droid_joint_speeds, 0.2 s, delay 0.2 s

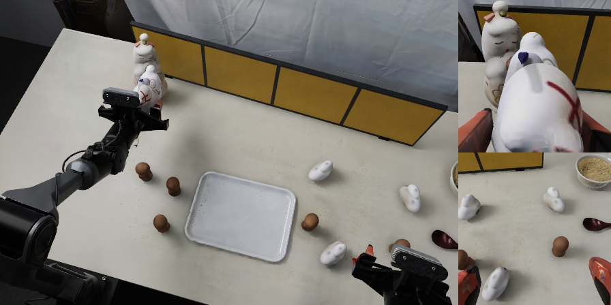R joints -7 35 -31 0 43 0, 203 -320 228, 74 -10 -66, -12 -99 2, 99. L joints -6 94 -42 -14 -22 10, 444 288 178, 91 5 -41, 5 -100 -1, 65. Camera -8 -48 985, 42 11 -90, 26 -97 0

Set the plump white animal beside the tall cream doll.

[0.00, 0.00, 0.00, 0.00, 0.00, 0.00, 0.00, -0.16, 0.87, -0.57, -0.01, -0.24, -0.11, 0.42]
